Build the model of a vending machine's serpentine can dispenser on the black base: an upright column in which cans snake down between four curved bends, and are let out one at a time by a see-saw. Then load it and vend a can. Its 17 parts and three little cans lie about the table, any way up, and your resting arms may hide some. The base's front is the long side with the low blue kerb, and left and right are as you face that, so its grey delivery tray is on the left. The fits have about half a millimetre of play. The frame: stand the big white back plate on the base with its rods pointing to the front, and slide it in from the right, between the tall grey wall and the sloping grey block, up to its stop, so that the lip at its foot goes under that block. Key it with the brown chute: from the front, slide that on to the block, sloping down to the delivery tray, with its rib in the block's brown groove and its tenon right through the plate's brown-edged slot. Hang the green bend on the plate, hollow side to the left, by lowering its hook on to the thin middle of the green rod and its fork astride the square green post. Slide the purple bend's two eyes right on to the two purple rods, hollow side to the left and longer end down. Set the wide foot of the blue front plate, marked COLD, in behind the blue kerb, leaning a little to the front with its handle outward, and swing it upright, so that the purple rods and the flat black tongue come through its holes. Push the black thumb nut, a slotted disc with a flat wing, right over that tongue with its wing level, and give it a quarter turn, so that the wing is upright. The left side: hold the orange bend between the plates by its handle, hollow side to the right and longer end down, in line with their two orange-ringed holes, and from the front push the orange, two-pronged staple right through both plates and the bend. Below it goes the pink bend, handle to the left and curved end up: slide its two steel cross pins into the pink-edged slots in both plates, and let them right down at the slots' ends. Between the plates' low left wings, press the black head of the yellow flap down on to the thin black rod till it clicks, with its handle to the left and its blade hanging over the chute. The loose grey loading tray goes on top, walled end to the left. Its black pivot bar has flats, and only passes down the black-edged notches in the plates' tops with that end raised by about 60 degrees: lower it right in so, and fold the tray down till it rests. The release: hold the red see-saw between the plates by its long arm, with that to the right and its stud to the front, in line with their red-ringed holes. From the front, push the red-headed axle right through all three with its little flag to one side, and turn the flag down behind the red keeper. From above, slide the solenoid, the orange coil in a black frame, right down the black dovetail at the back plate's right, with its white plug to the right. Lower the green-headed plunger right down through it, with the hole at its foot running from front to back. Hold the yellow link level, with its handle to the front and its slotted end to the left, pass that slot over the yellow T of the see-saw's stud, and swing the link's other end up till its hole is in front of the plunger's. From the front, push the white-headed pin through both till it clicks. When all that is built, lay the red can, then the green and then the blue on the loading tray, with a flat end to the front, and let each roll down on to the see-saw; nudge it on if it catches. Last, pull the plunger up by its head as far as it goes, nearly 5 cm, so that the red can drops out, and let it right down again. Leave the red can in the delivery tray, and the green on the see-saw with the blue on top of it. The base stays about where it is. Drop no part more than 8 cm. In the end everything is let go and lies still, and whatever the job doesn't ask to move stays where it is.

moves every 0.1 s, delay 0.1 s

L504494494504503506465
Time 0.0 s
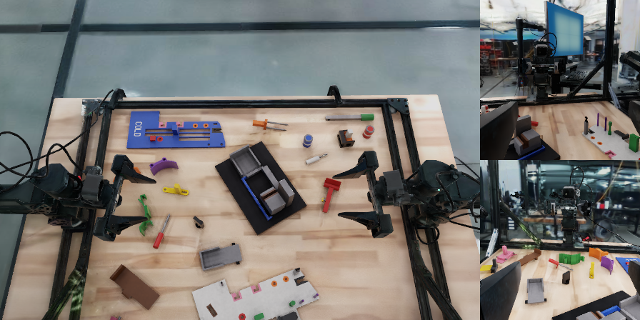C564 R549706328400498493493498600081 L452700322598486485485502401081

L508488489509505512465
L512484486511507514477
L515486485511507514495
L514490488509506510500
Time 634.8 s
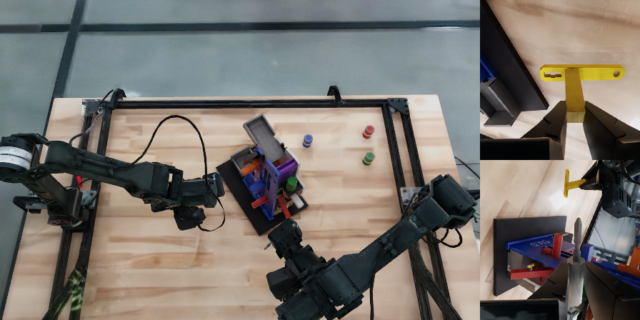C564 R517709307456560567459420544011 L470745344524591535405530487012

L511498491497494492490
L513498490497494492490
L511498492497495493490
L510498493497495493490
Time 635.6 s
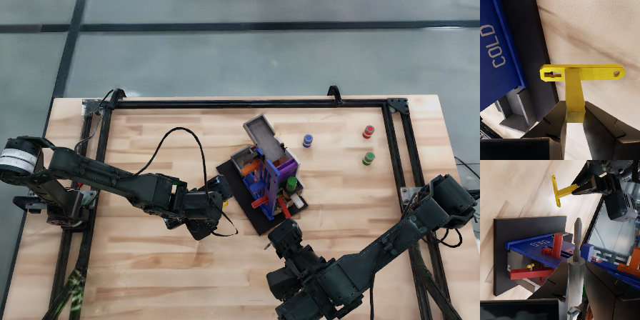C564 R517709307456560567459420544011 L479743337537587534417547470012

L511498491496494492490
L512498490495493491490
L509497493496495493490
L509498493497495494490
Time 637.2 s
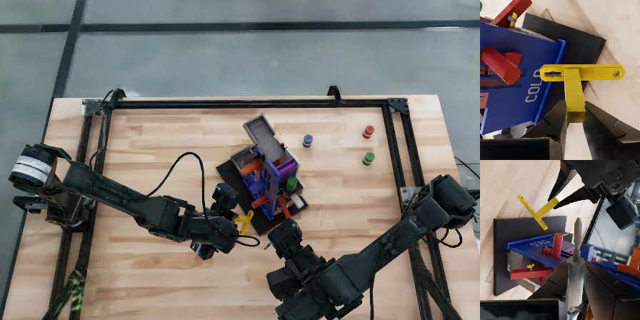C564 R517709307456560567459420544011 L496742325560573532460563433012

L509500494493492491490
L511499492492491490490
L508499494494493492490
L508499495494494492490
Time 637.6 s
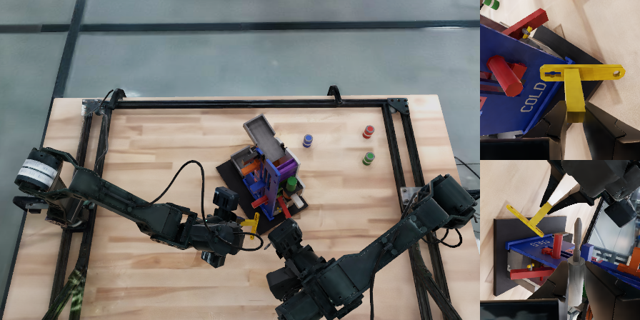C564 R517709307456560567459420544011 L500742322566568533477560423012

L509500495493493491490
L507500495494493492490
L507499495494493492490
L508500496493493491490
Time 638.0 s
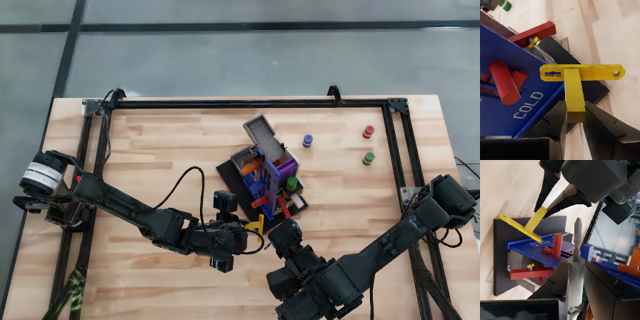C564 R517709307456560567459420544011 L503742321570563534490556417012

L507499496493494492490
L506500496493494492490
L506500496493493491490
L506500497493493491490
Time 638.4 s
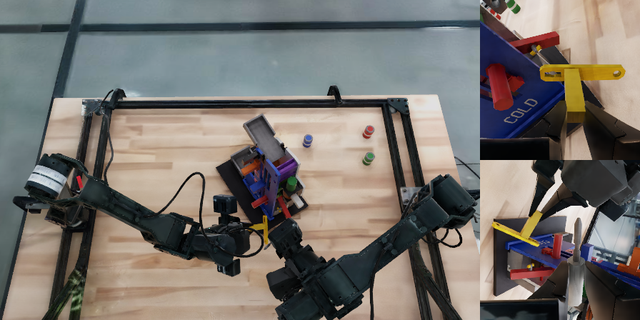C564 R517709307456560567459420544011 L506742319574558535504548413012

L503500499496496495490
L503501499496496496490
L504500499495495494490
L505500498493494492490
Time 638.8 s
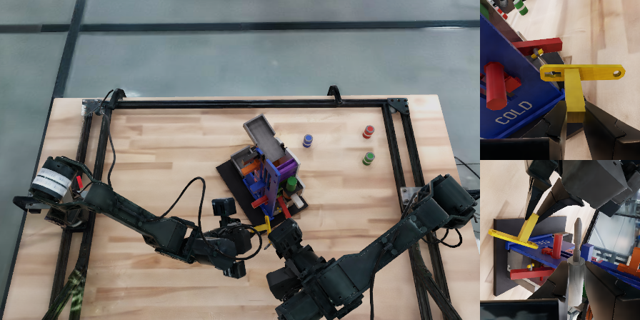C564 R517709307456560567459420544011 L507742318576554537514542410012

L504499498495496494490
L504501499495495494490
L505501500494494492490
L504501500493493491490
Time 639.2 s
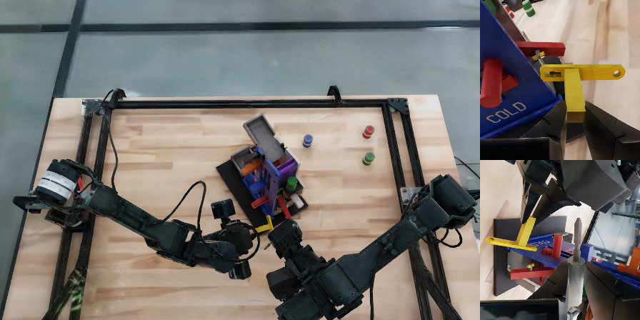C564 R517709307456560567459420544011 L509742318578549539524533409012

L504501500492492490490
L504502500491492490490
L503501501493494492490
L503501501493494492490
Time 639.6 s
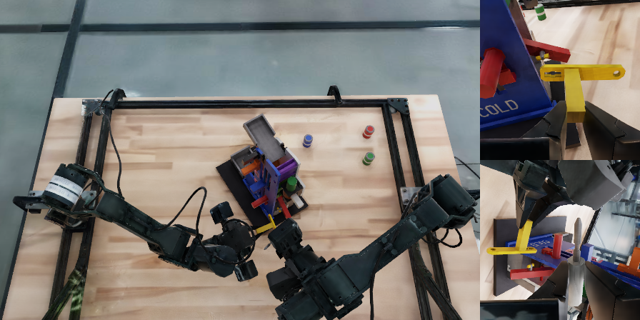C564 R517709307456560567459420544011 L511742318580543542537519409012

L503502501492493490490
L503502501492492489490
L502502501492493490490
L501501501496496495490
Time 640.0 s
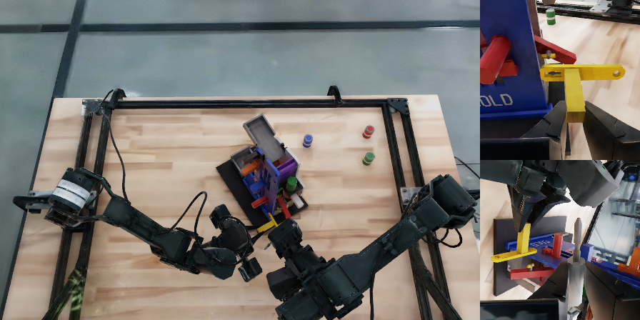C564 R517709307456560567459420544011 L512743318581536546548505412012

hold
hold
hold
hold
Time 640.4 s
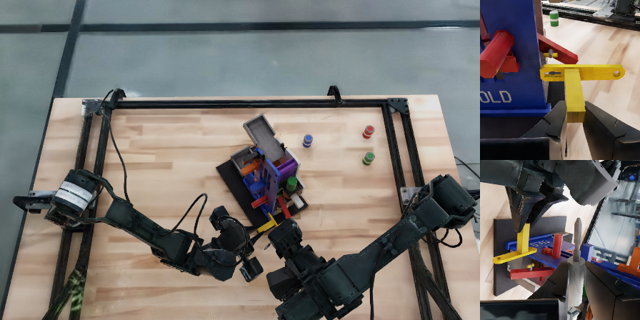C564 R517709307456560567459420544011 L512743318581535547550501413012

L502500501
L503499502499500499490
L504499502
L505499502
L504499503499500499490
L504499503
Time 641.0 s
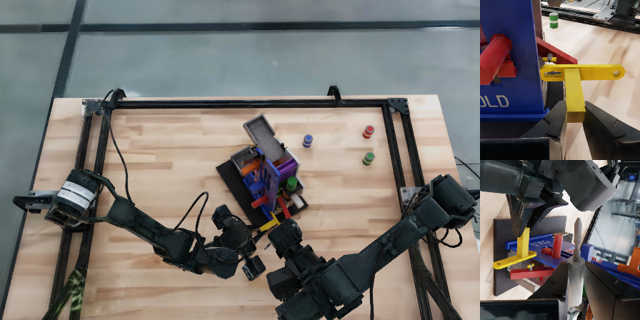C564 R517709307456560567459420544011 L514743319581535547550500413012

L504499502
L504500502
L504500503
L504500503
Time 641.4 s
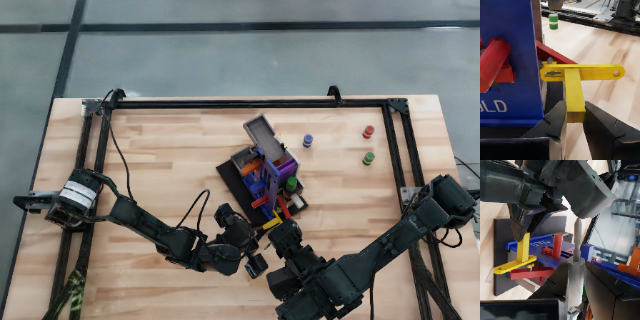C564 R517709307456560567459420544011 L515743320582534546550499413012

L505499502
L504500502
L502500502
L500500502
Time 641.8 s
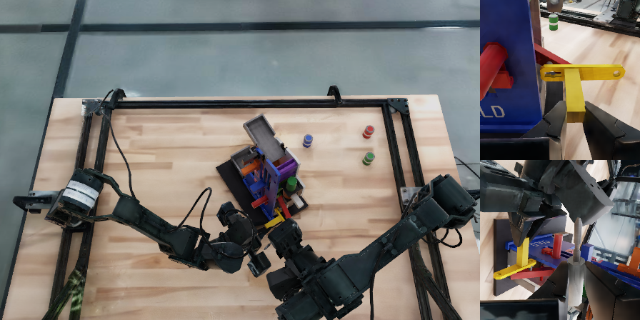C564 R517709307456560567459420544011 L517743321582535546550499413012

L499500503
L499500503
L501499502
L502500502
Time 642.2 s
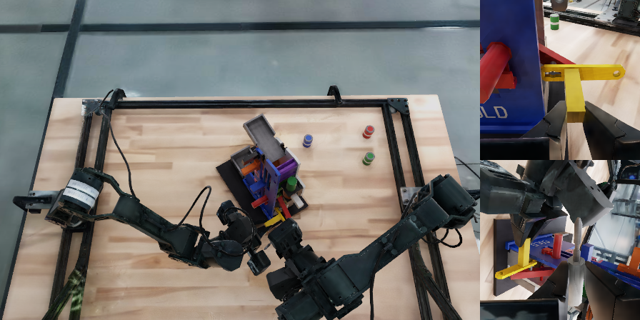C564 R517709307456560567459420544011 L517743322581535546550499413012

L503499502
L503499503
L503499502
L503501502
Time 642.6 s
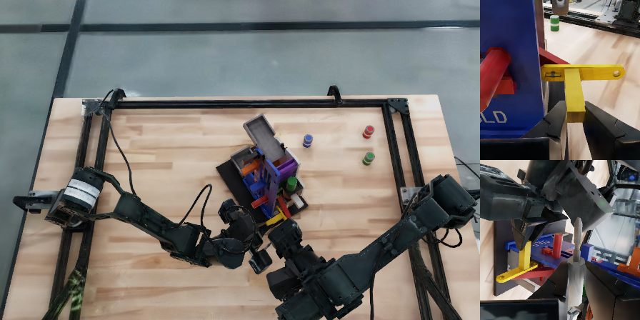C564 R517709307456560567459420544011 L518743322582535546550498413012

L503500502
L503500502
L503500502
L503500502
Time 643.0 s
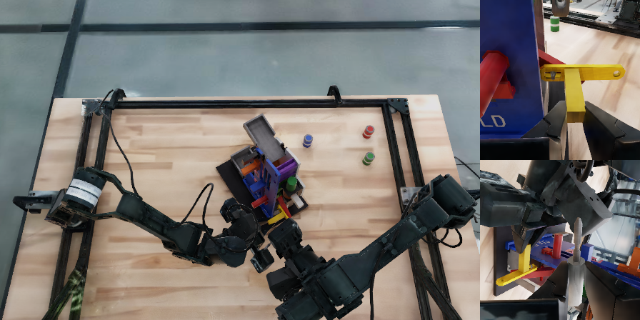C564 R517709307456560567459420544011 L519743323582535546550499413012

hold
hold
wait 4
L499499500494501496490
L498498499488501493490
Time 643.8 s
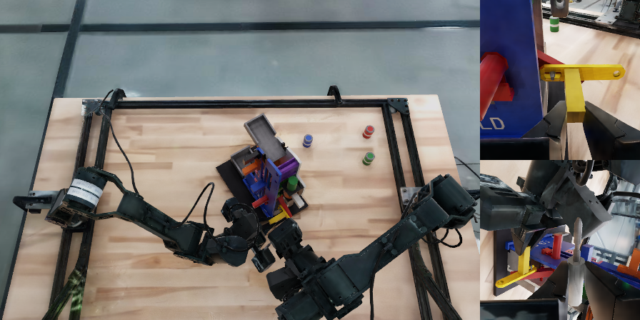C564 R517709307456560567459420544011 L520743323582534546550498413012

L499498499485500491490
L499498499484500491490
L499498499484501491490
L499498500485501491490
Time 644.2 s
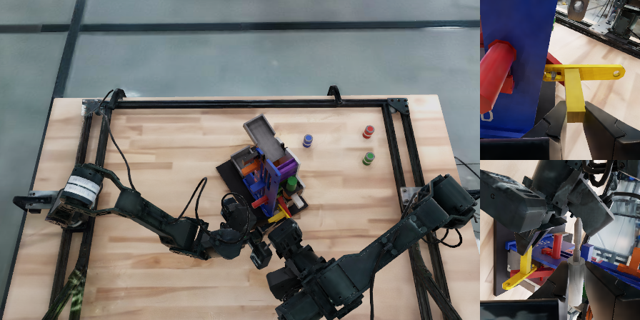C564 R517709307456560567459420544011 L520742323586533539548474416012

L499497500485500491490
L499497500485500491490
L499498500485500491490
L499498500485501491490
